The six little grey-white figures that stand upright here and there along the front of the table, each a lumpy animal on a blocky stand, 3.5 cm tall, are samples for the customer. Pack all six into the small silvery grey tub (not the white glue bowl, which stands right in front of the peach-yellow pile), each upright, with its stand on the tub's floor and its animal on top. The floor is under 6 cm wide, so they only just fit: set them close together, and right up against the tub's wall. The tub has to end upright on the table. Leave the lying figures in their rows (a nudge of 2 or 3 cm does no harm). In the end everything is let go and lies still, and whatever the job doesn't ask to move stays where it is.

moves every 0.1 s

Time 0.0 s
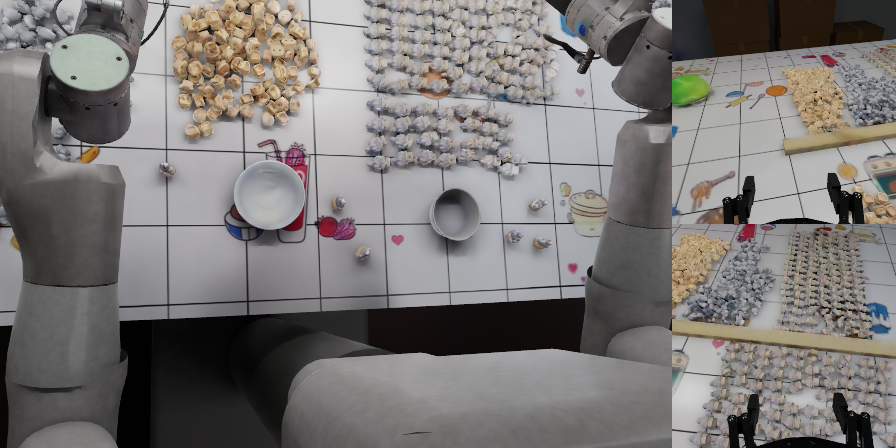C571 R608634358488560579599498517070e631622234 L491641355510531595599501489070e479630214

R505502493497497500460 L501500492497506501460
R510504486495494499460 L502501483493512502460
R525507471490488496463 L500502467488523505463
R533510459486482495482 L502503454483532508482
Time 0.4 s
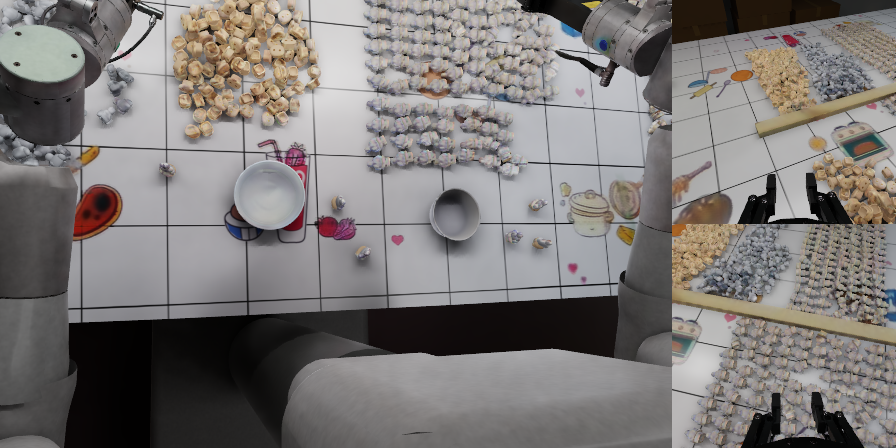C571 R611636349477568569595501531026e643616232 L495642345533544584593500463026e467625213

R547512450483479491493 L497508445481538514493
R550514445482478489500 L498513442482541516500
R554515443482477486500 L497520441484542520500
R553516442483476485500e555410486 L497524441486542522500
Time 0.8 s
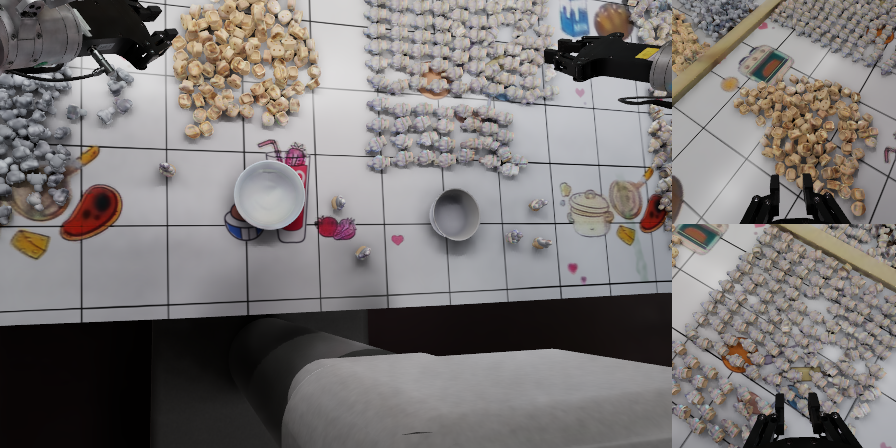C571 R628642328467585541579501562023e671591226 L498648320558571539555500417022e441606218

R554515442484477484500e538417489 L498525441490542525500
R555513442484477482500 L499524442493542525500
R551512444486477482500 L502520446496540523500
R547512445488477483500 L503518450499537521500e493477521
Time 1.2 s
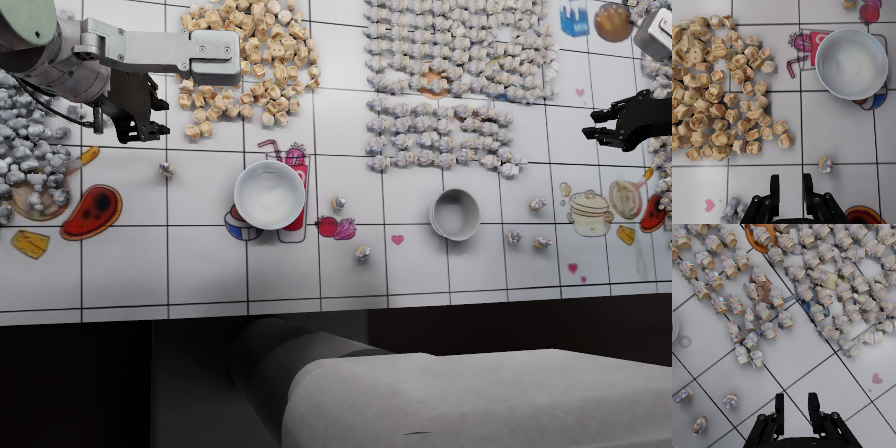C571 R648648306480597513553499585023e681566223 L498658297541591500500500400022e434594227

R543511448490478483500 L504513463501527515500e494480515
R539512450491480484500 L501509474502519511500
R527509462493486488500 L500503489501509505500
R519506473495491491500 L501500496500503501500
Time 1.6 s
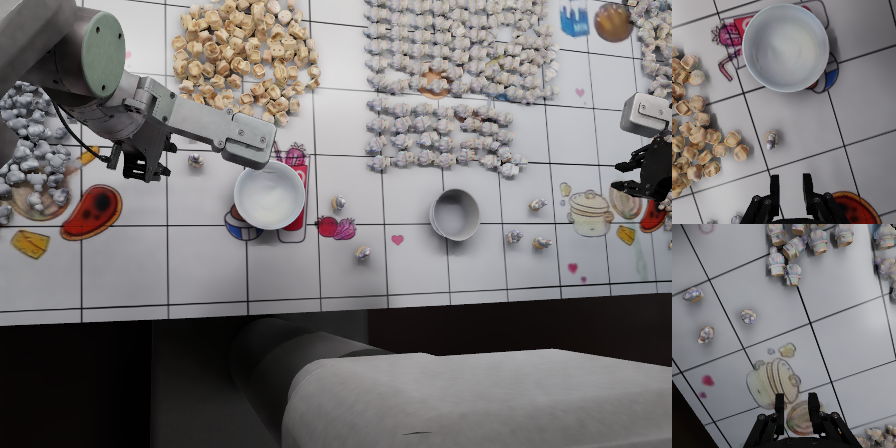C571 R661652290498600501531500595023e682553219 L499662288529596493478500403022e433590230

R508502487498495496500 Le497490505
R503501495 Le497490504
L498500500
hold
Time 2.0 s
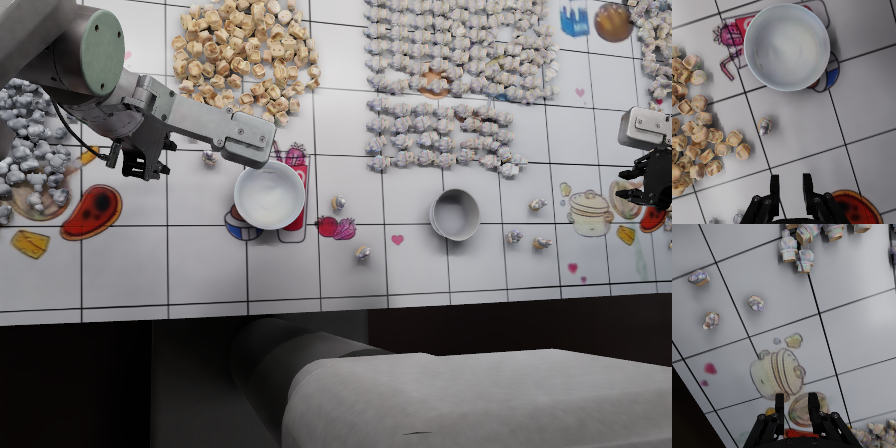C571 R663652288500600500528500596023e682551219 L499661288528596494477500403022e432588231

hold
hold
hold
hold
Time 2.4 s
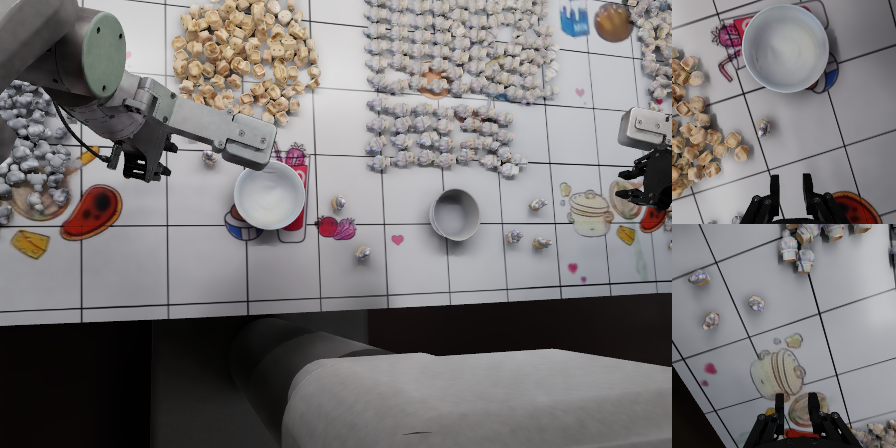C571 R663652288500600500528500596023e682551219 L499662288529596493477500403022e432588231

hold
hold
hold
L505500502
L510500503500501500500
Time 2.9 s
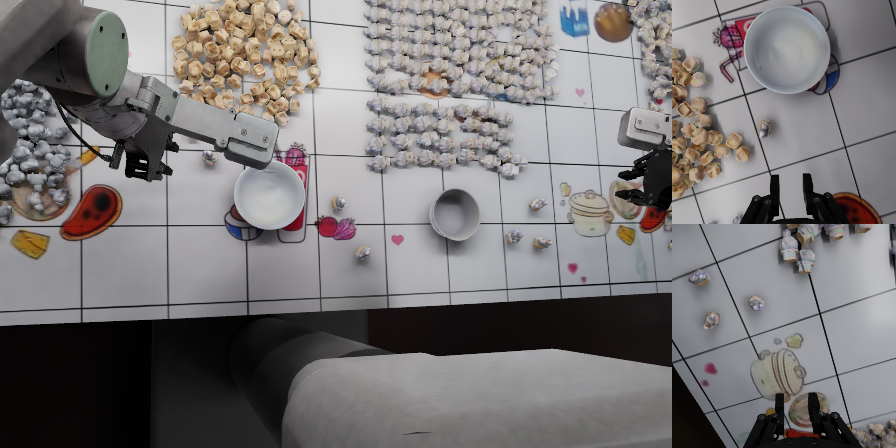C571 R663652288500600500528500596023e682551219 L501661288529596493477500403022e433588233

L520500506500503500500
L527501509500504500500e512503526
L529502509500504500500e513500527
L523503509501504501500
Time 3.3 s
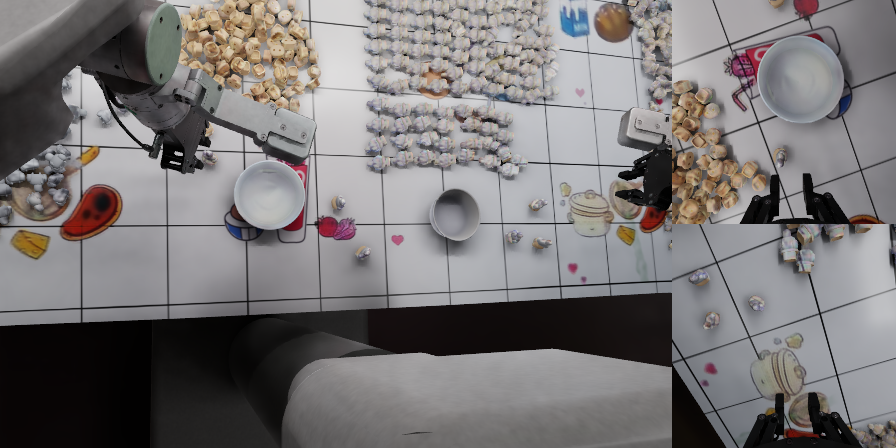C571 R663652287500600500528500596023e682551219 L510662291528596492473500404022e436590240

L514508506
L507513503
L501515501e501493508
L501516499e500490508
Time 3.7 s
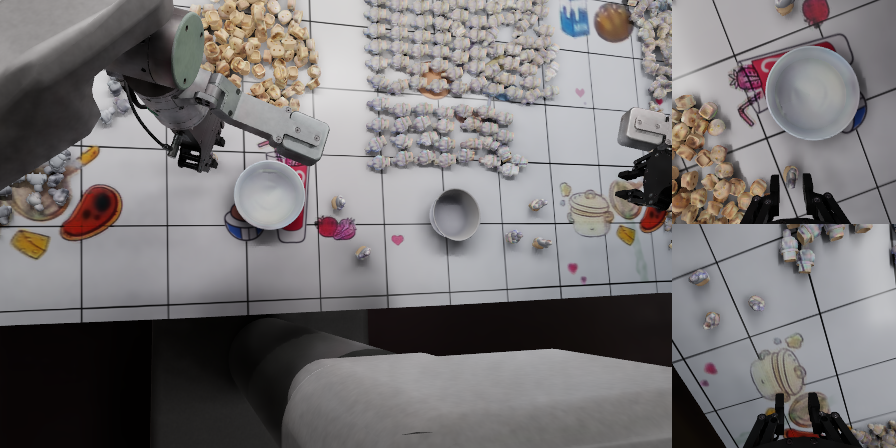C571 R663652287500600500528500596023e682551219 L514667292528596492471500404022e439590244

L497511501
L498508501
L500504500
L500502500
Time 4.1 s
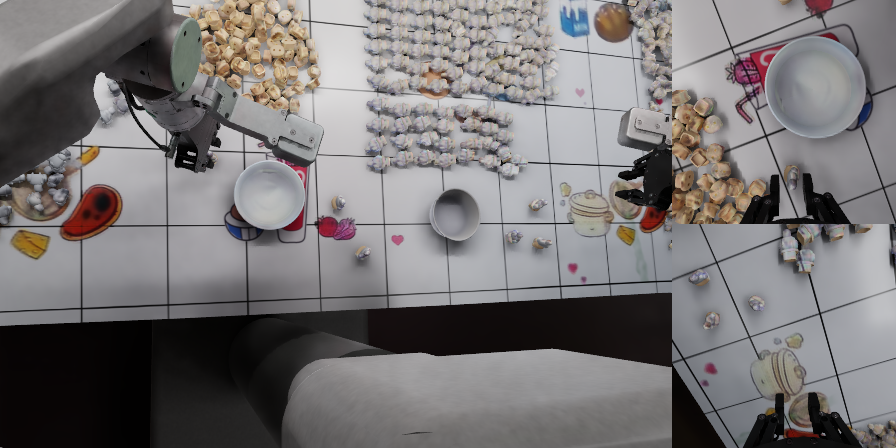C571 R663652287500600500528500596023e682551219 L513669292528596492471500404022e438589245

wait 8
L500501500
hold
L500501500500500500484
L500501500500500500484e499496502
L500501500500500500490e499496502
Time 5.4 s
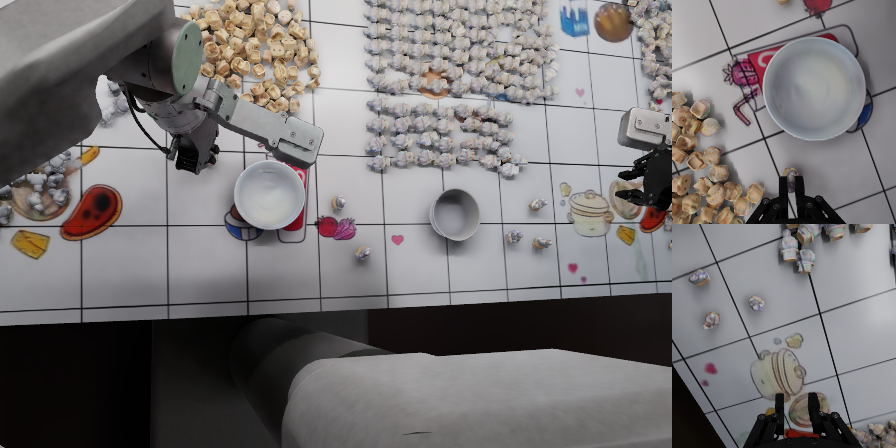C571 R663652287500600500528500596023e682551219 L513670292528596492471500404007e439589245

hold
hold
hold
L500493500
L500486500
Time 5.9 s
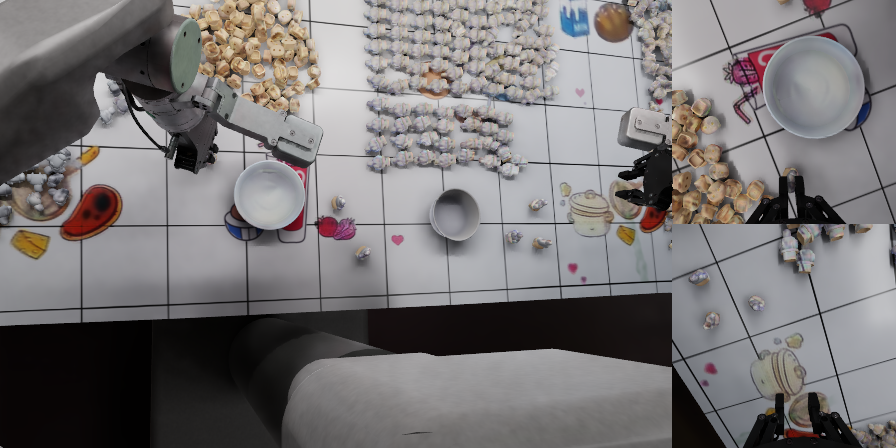C571 R663652287500600500528500596023e682551219 L513669292527596491471500404007e438588246

L506477499
L511471498e499483509
L530476493500503499500e508488519
L543485490501504500500
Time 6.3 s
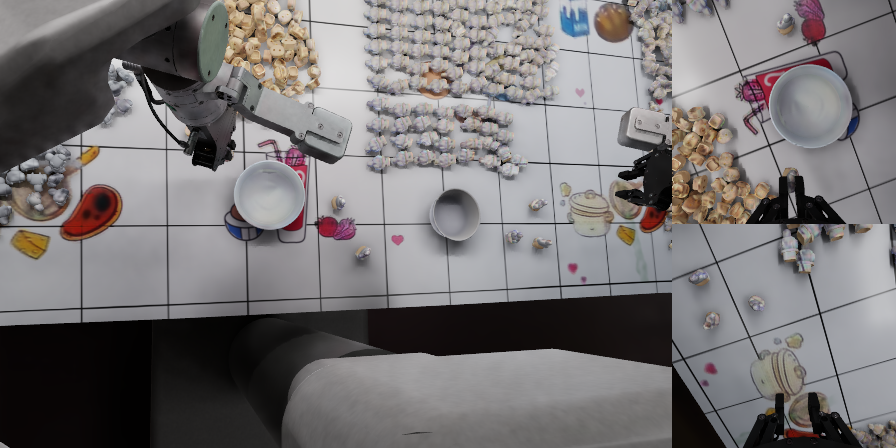C571 R663652287500600500528500596023e682551219 L520660291527596491471499404007e440585250

L561492483500505499500
L569497481500506499500
L573499479500507500500e549506540
L573499479500506500500e555502539
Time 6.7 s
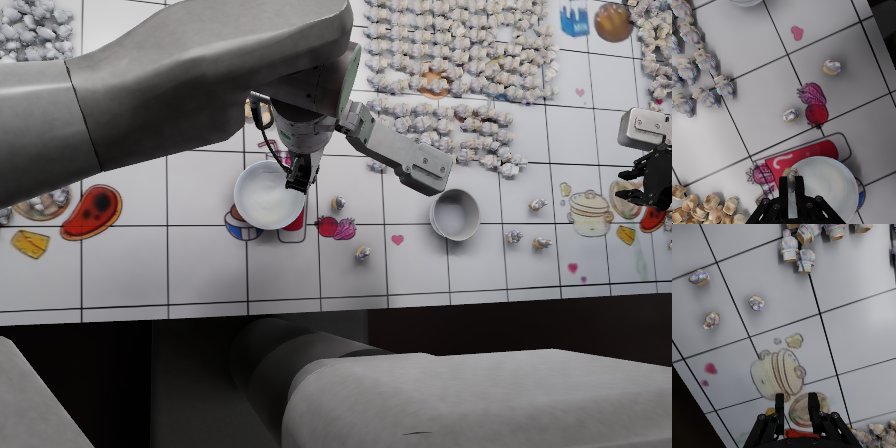C571 R663652287500600500528500596023e682551219 L547659284528595489465499406007e456589264

L571499480501506500500
L571500480501506500500
L571500479500506500500
L572500480500506500500e570499516
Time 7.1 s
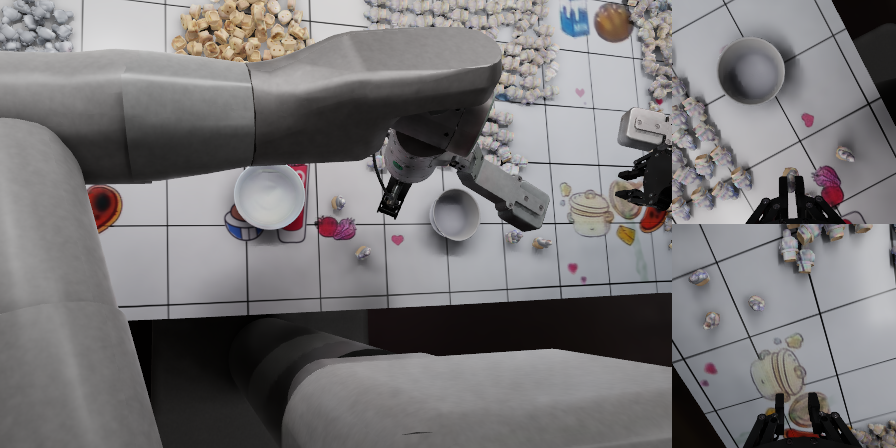C571 R663652287500600500528500596023e682551219 L576658277527595487458499409007e480592275

L567500482501505500500e567494511
L560500484501505501500
L544500487500503501500
L530500491500502500500
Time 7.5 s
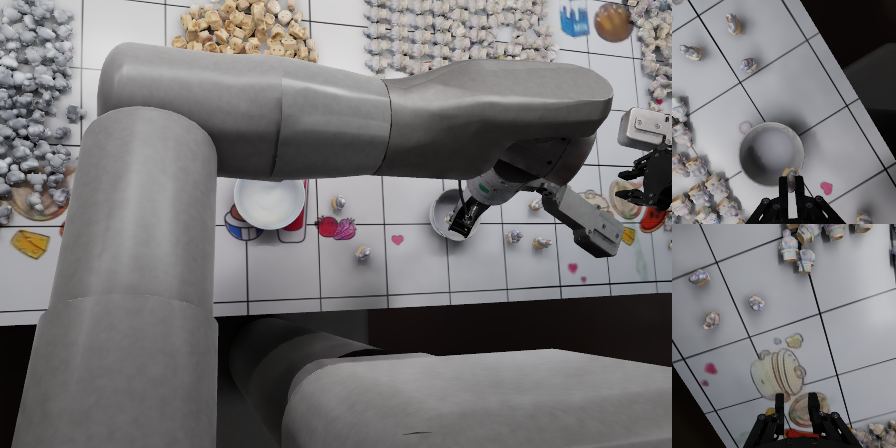C571 R663652287500600500528500596023e682551219 L597658273526595486453500412007e502591277

L513501496
L504501498
hold
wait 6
L500503498
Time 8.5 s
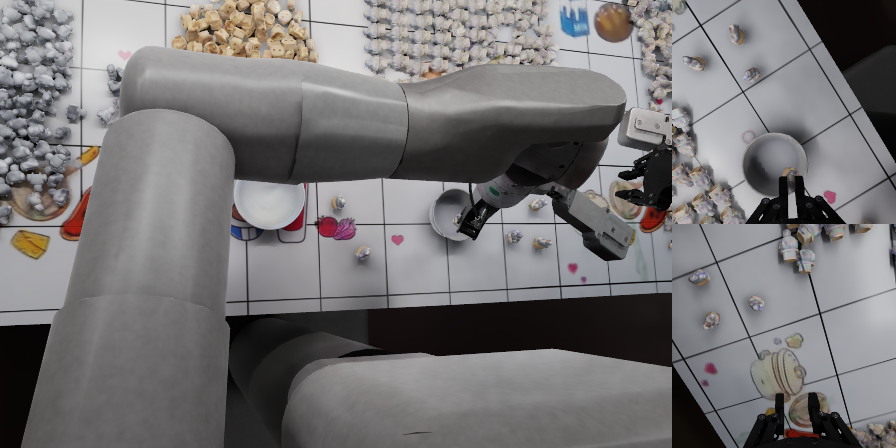C571 R663652287500600500528500596023e682551219 L599658272526596486453500412007e505591277

L500506497
L500511497
L500515499
L499518500
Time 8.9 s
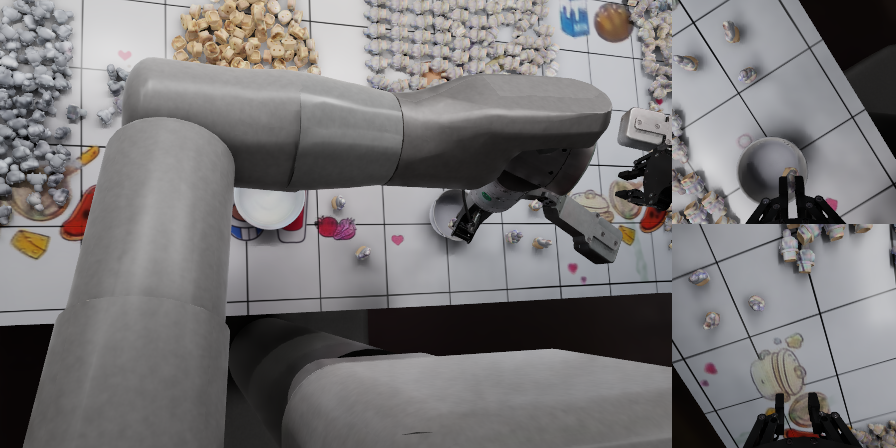C571 R663652287500600500528500596023e682551219 L600663271526595486453500412007e505593276

L499518500
L499514500
L500509500
L499506499
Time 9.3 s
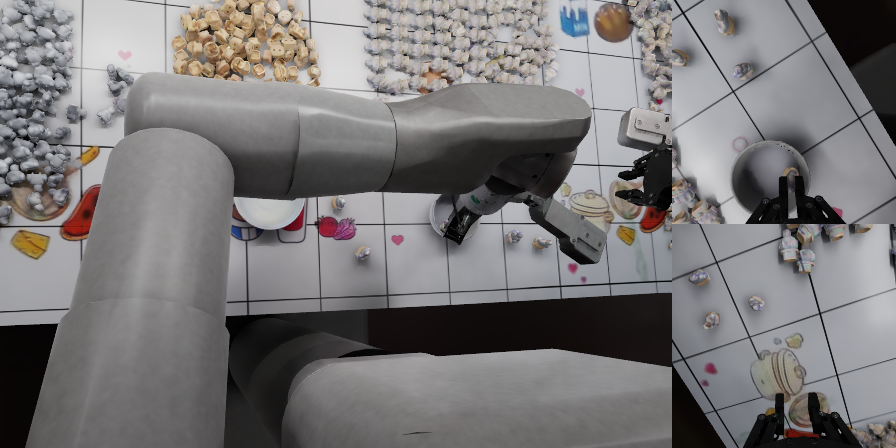C571 R663652287500600500528500596023e682551219 L599668271526595486453499412007e505595275

L499504498
L499503499
L499503500
L499502501
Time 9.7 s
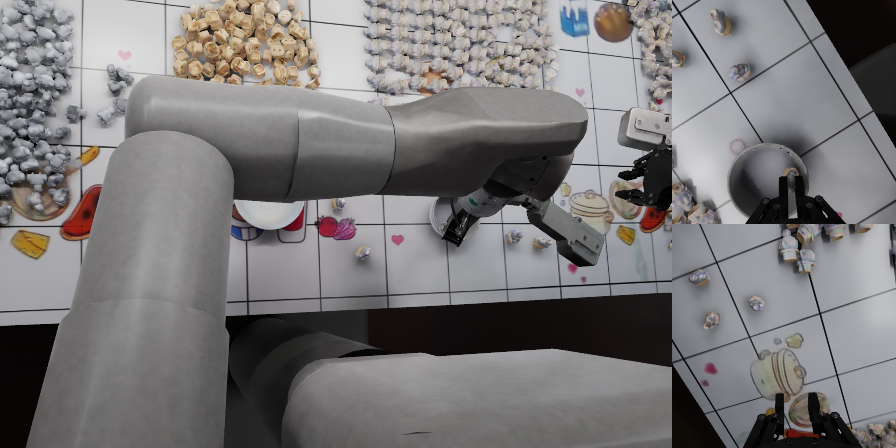C571 R663652287500600500528500596023e682551219 L599669271526595485453499412007e505596274

L499502501
hold
hold
L499500501501500500505
L499500501501500500505
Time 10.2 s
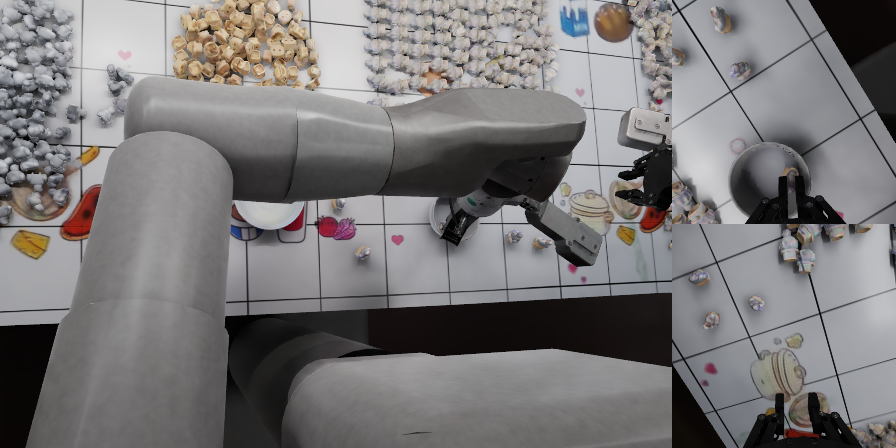C571 R663652287500600500528500596023e682551219 L599669271526596486453500412009e505596274

hold
hold
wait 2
L500495500
L500489500
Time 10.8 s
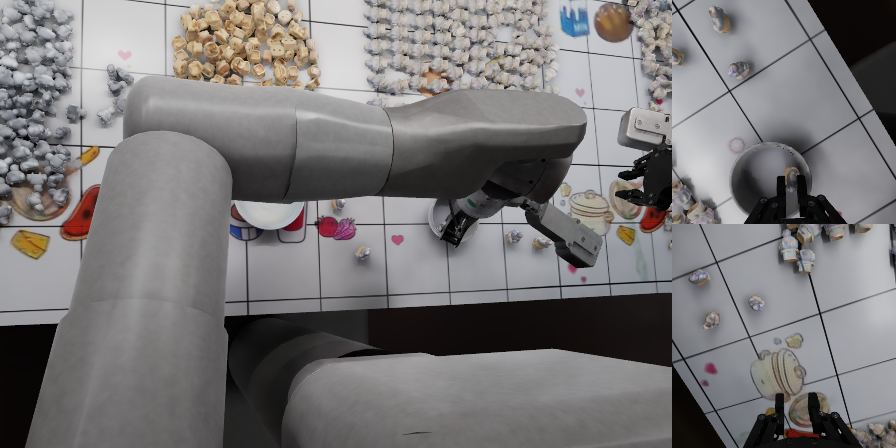C571 R663652287500600500528500596023e682551219 L599668271526596486453500412010e504596274

L499486501
L498486502
L483488506499497499540
L469490509499494499540
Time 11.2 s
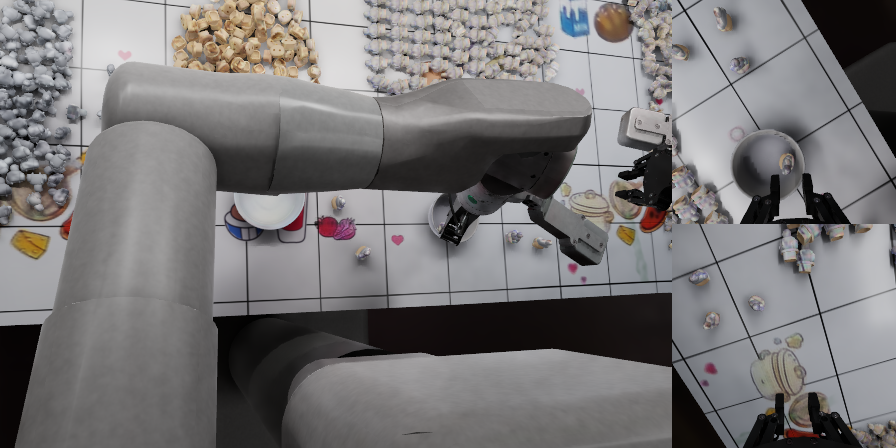C571 R663652287500600500528500596023e682551219 L594664272526595486455500411032e498594275

L449490516499490499540
L438487517499489498528
R496500496 L430487520499487497517
R492500492 L429486519499487497507
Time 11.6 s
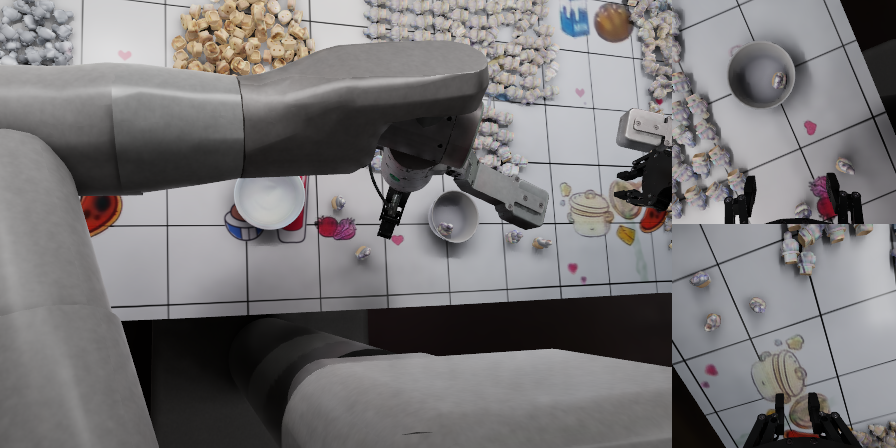C571 R662652287500600500528500596023e682550219 L569659278531595490470500405068e472593271

R483502483 L427487519499487497500
R477505477 L427486520499487497500
R471511470 L426486520499486498500e434477460
R468515467 L426486520500486498500
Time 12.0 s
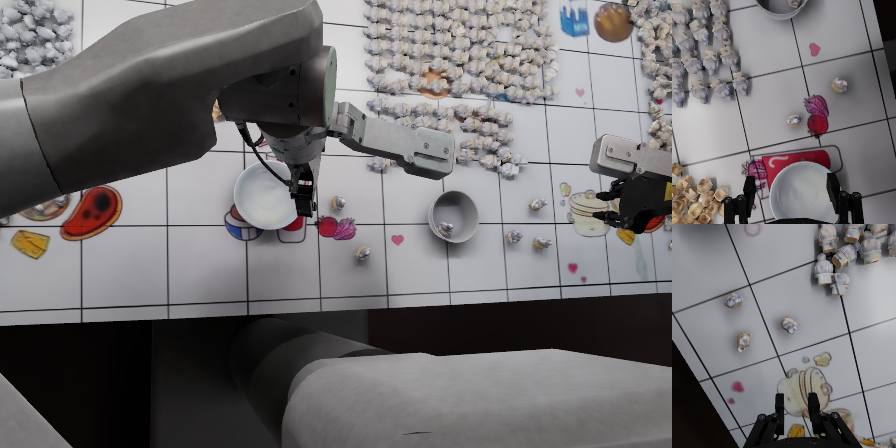C571 R652655278500600501528499596023e682546218 L540654284536593495487499401069e446587256

R468517468 L426487521501487498500
R470517471 L425487522500487498500
R478513479 L425487521500486498500
R484509484 L425487522500486498500
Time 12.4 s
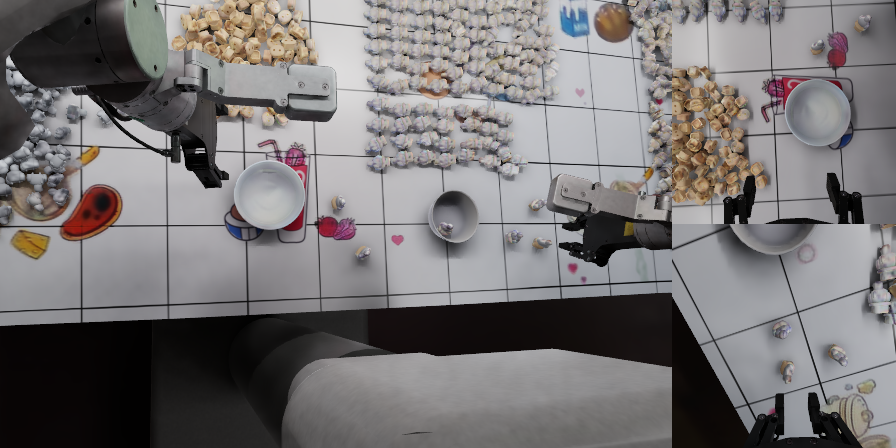C571 R643661268500600500528500596023e682547218 L511648291540592502505500400069e430576236

R493504493 L430488519500487498500
R497501496 L435489519501488499500
L453492514501491499500
L468494510500493499500
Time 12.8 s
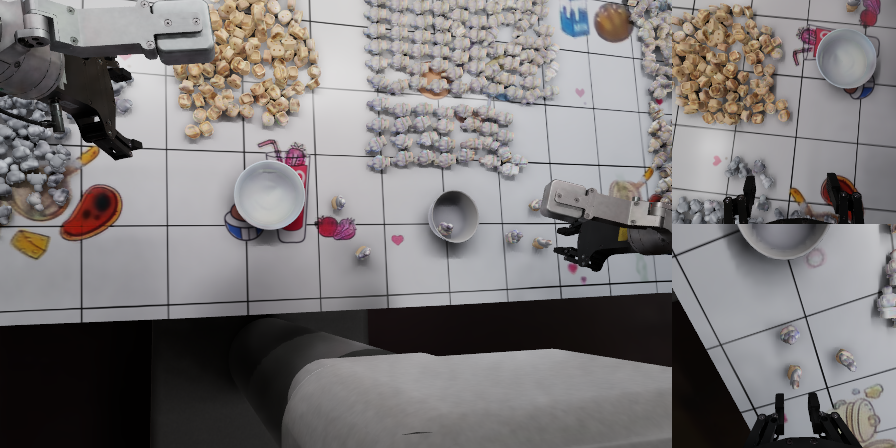C571 R642662267500600500528500596023e682548219 L489645296541591508519500402069e425568224

L486497504500497499500
L495499502
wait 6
R501503501
R502506502
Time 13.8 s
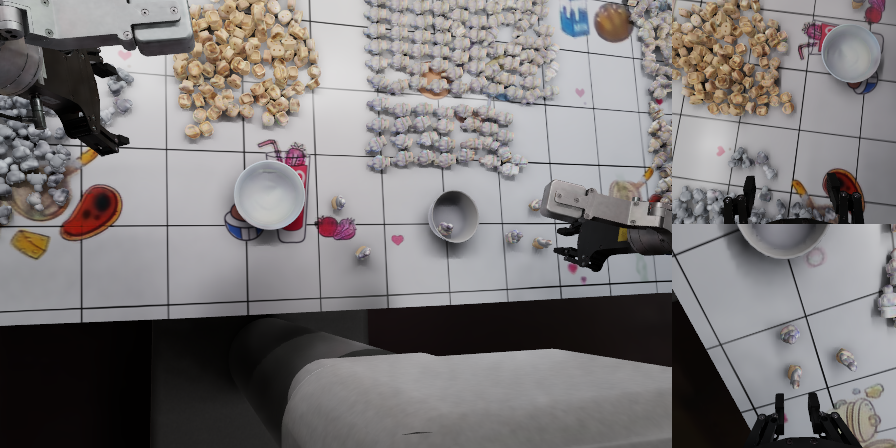C571 R642662267500600500528500596023e682548219 L486644297542591509521500402069e425567222

R502511502
R500514501
R498516499
R498516499
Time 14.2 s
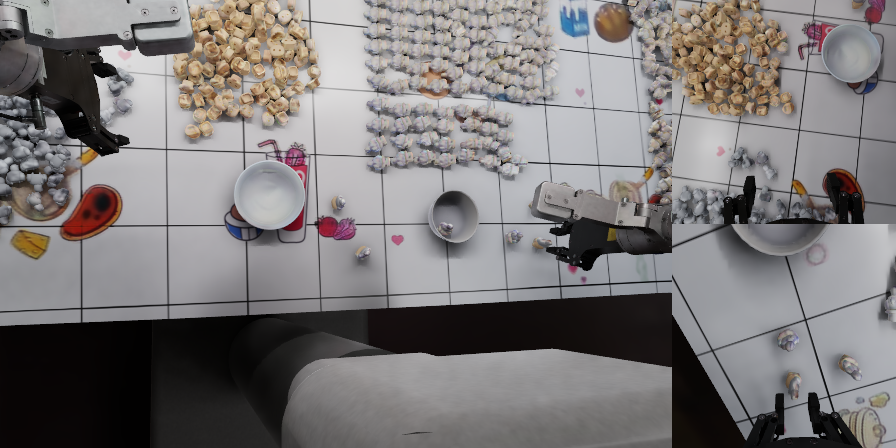C571 R642667267500600500528500596023e682553219 L486644297542591509521500402069e425567222

R499513499
R500509500
R500505500
R499502500
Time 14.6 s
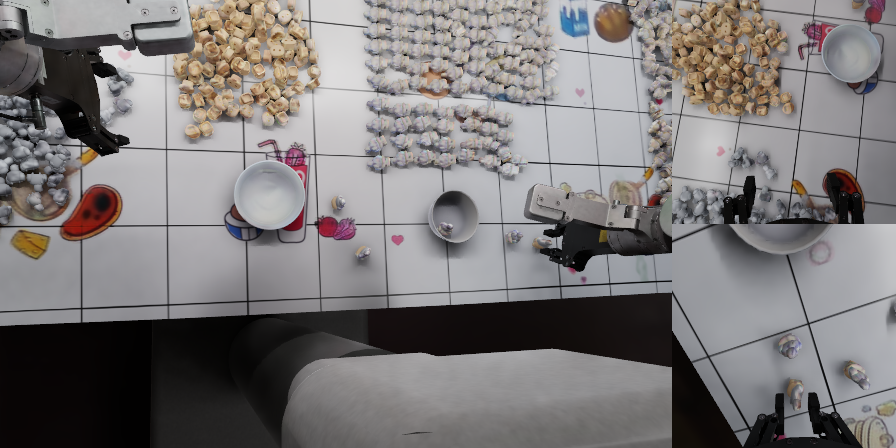C571 R642670267500600500528500596023e682556219 L486644297542591509521500402069e425567222

hold
hold
hold
R500501501500500500484
R500500501500500500484
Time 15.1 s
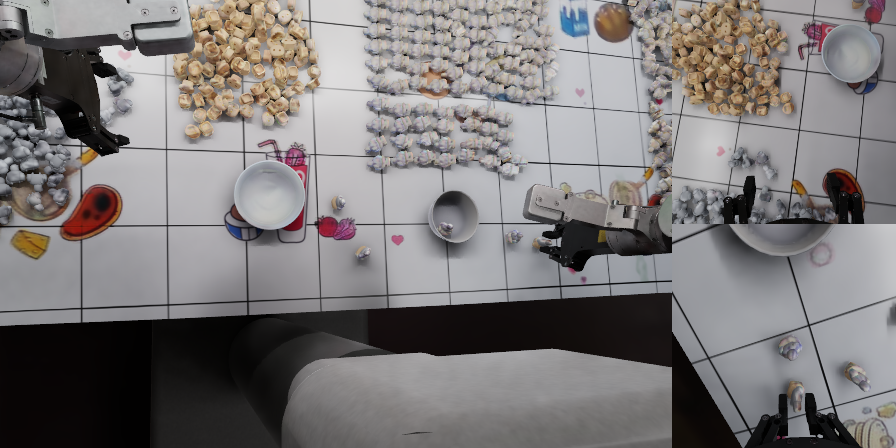C571 R642670267500600500528500596012e682556219 L486644297542591509521500402069e425567222

R500500500500500500490
hold
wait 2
R501494500
R500488500
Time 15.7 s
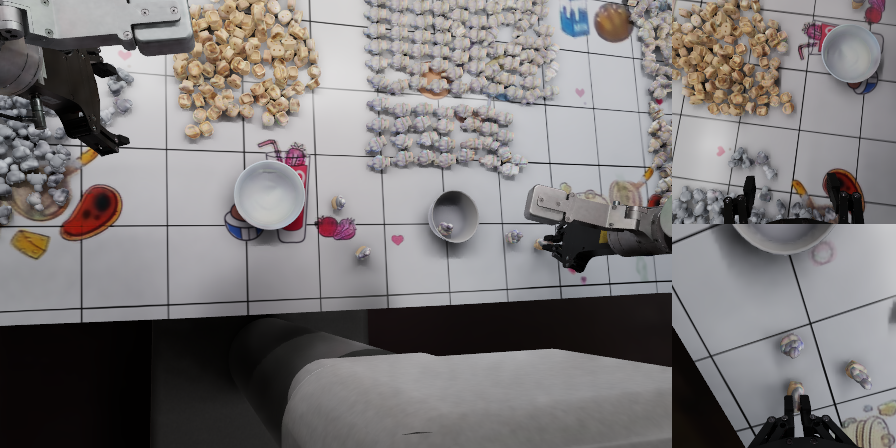C571 R642669266500600499528501596007e682555219 L486644297542591509521500402069e425567222

R497479503501499500500
R495473505501498500500
R484476510501494500500
R473482514501490500500
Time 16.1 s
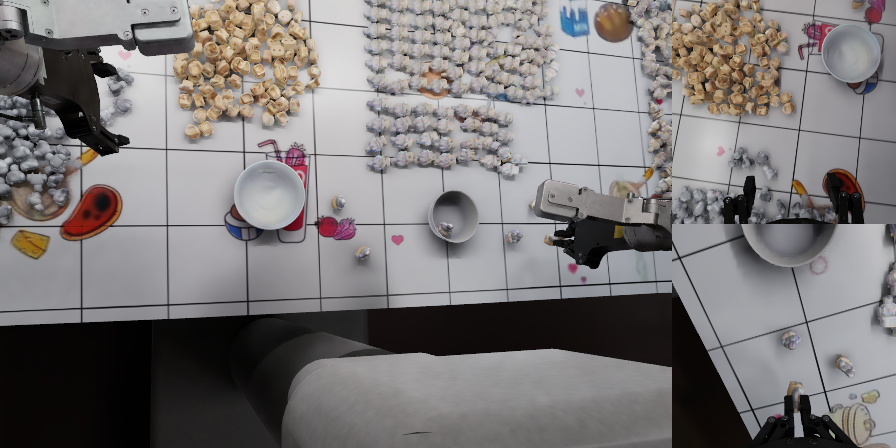C571 R639661268501600499522501598007e682553220 L486644297542591509521500402069e425567222

R456492518501487501500
R448497521501485502500
R439499523501484504500
R440499524501484503500
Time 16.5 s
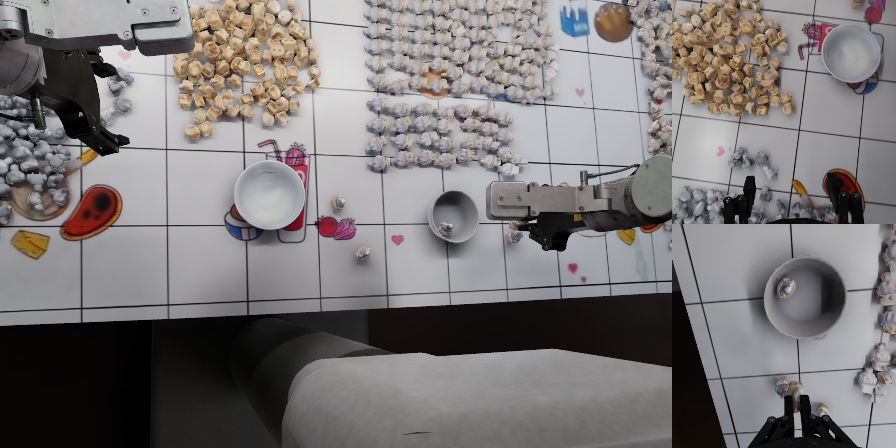C571 R621660274502600499501501600007e679575226 L486644297542591509521500402069e425567222

R445498524501485503500
R450497523502486502500e483513552
R466496520503490500500
R478495517503493500500
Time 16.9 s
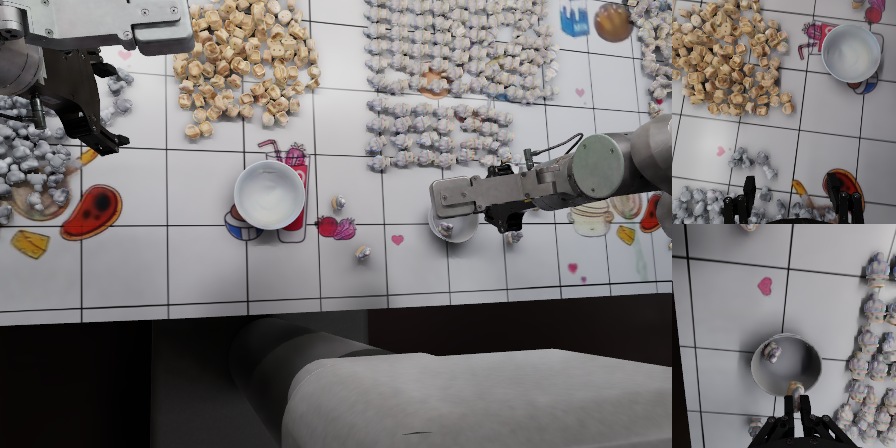C571 R604660279500600500484500599007e672583241 L486644297542591509521500402069e425567222

R490497510501497500500
R496499504
R499499502
hold
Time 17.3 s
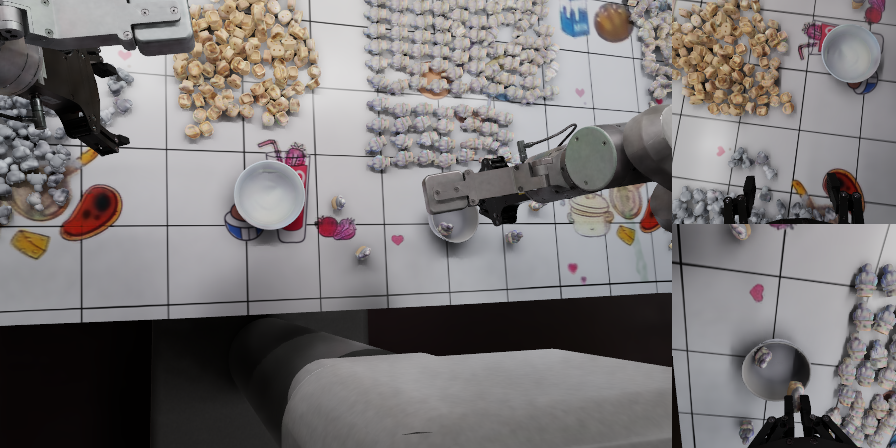C571 R602659281500600500483500598007e670583244 L486644297542591509521500402069e425567222

hold
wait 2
R498505500
R497509500
R497517499
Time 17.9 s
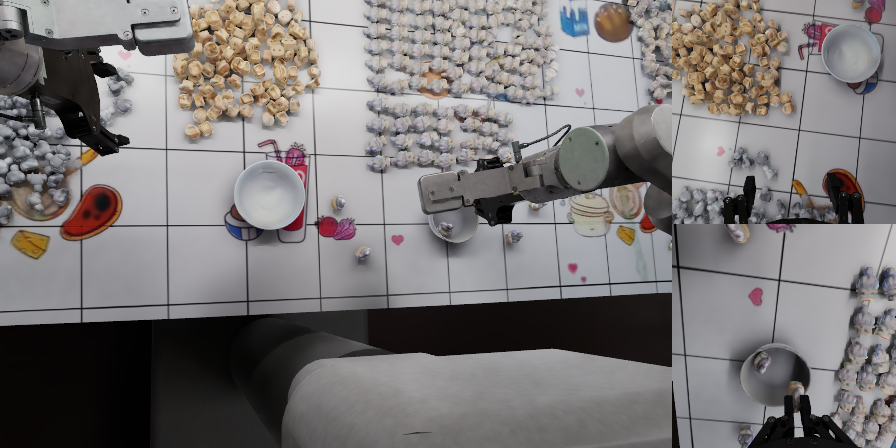C571 R601661281500600500483500599007e670584245 L486644297542591509521500402069e425567222

R499522499e499499505
R500519498e500495506
R502512502
R501507504
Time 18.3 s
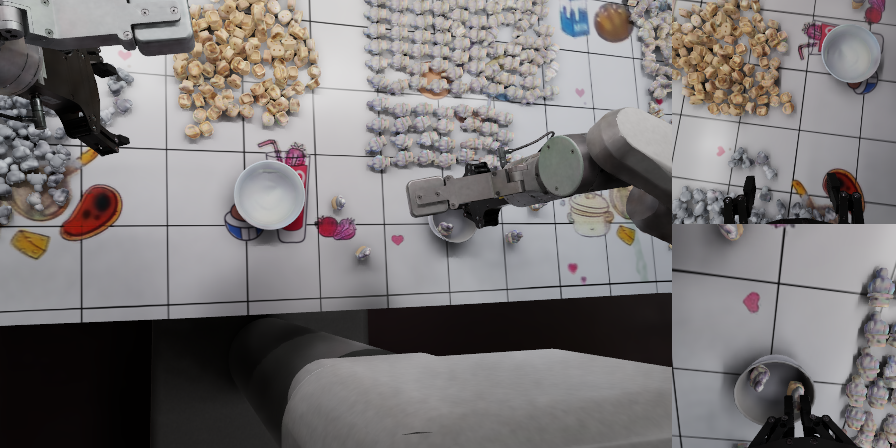C571 R601668281500600500483500599007e669584246 L486644297542591509521500402069e425567222

R500505502
R499503500
R499503500e501492505
R500502499e501492505
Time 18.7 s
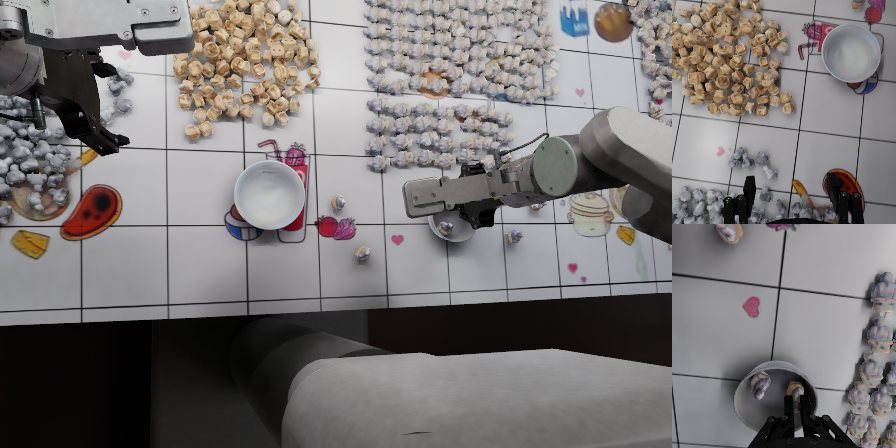C571 R601669281500600499483501598007e669583247 L486644297542591509521500402069e425567222

R502499502
R501500502
hold
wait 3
R500500500500499501505
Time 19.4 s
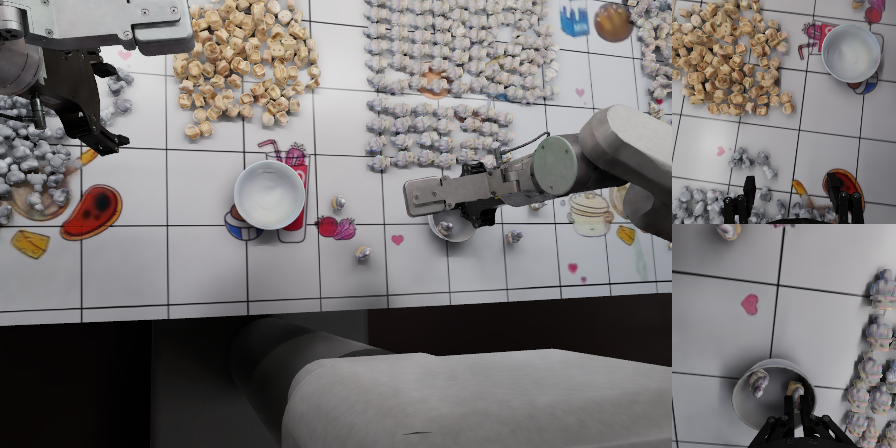C571 R601669281500600500482500598007e669582248 L486644297542591509521500402069e425567222

R500500500500499501505
hold
hold
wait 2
R500495500
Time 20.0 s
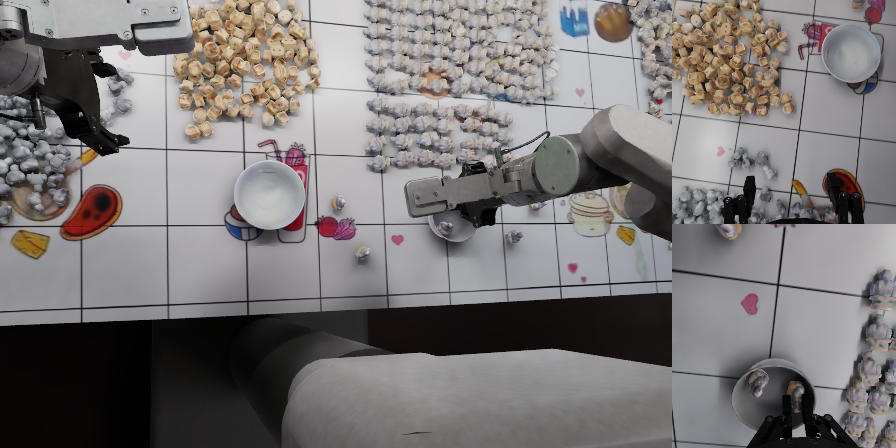C571 R601669281500600500482500598010e669582248 L486644297542591509521500402069e425567222

R500490500
R501486501
R501486502
R508492498501493499511e507482500
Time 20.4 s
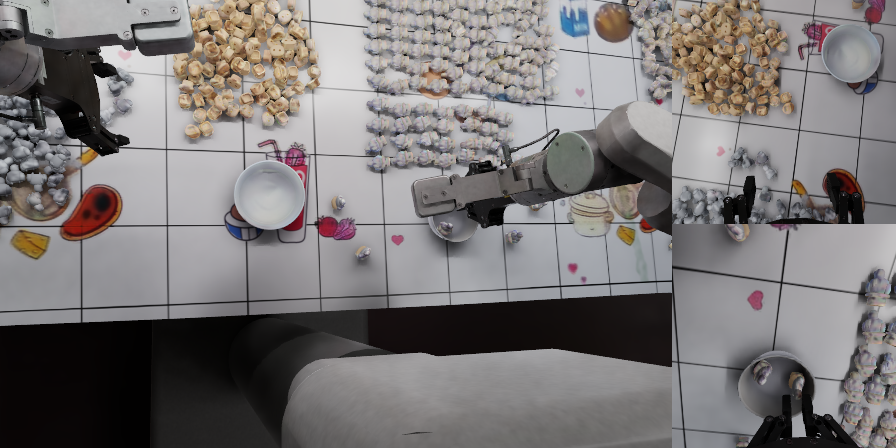C571 R602665281499600499480501598012e671579247 L486644297542591509520500402069e425567222

R515497495501485500511e510478495
R527499490501476499508
R535499488501470499500
R540500481500466499500
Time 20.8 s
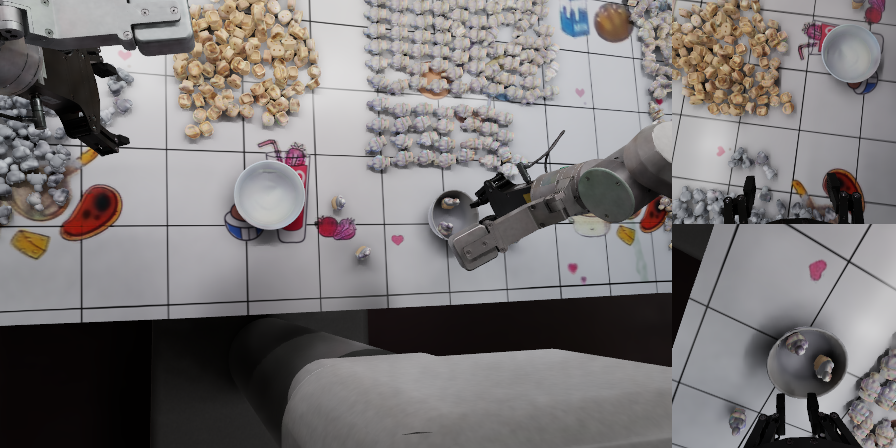C571 R611665277499600500444499583021e676570240 L486644297542591509520500402069e425567222

R543501481500465499500
R540501481500468499500
R537500484500471499500
R526500488500479499500
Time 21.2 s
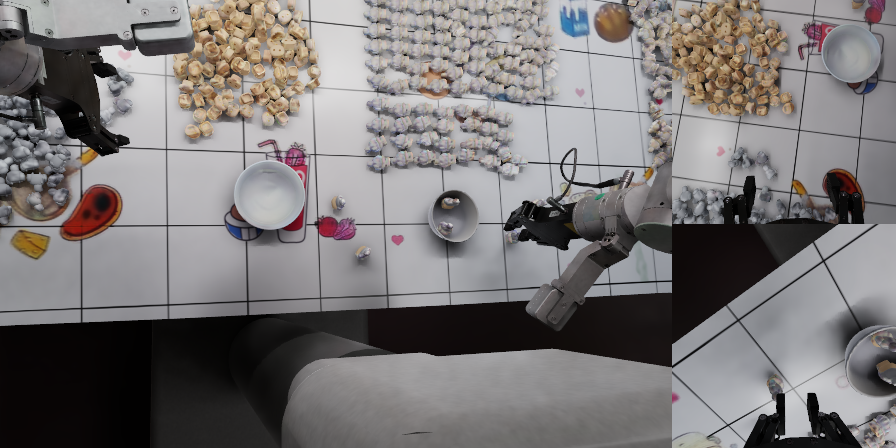C571 R626665270499600500413499549021e681561228 L486644297542591509520500402069e425567222

R519500492500487499500
R508500496500494500500
R504500498
hold
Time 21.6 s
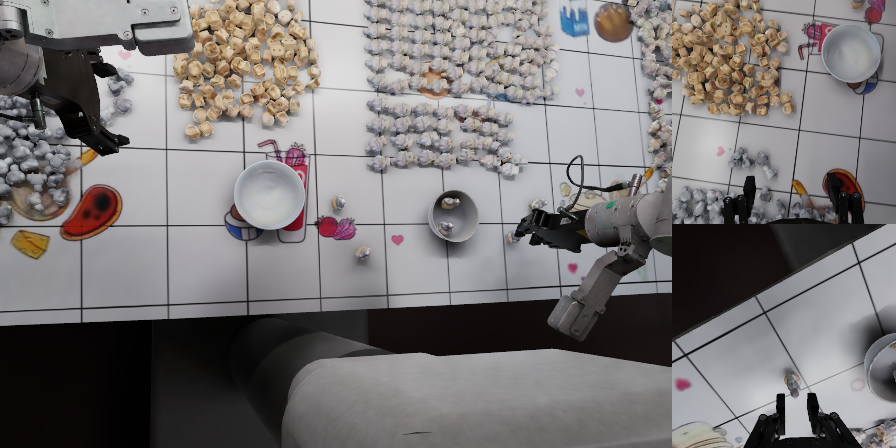C571 R629665269499600500409499542021e682559225 L486644297542591509520500402069e425567222

hold
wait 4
R499505501
R499510501
R499513500
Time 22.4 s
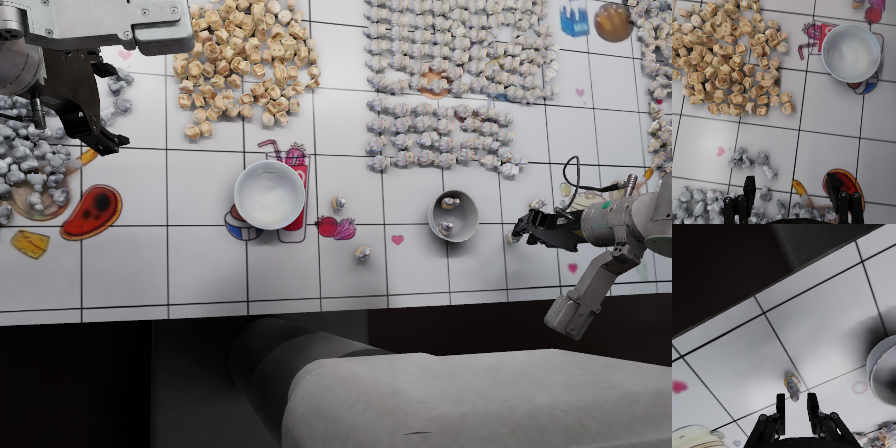C571 R629668269499600501409499542021e681560226 L486644297542591509520500402069e425567222

R500514499
R500509499
R500504499
hold
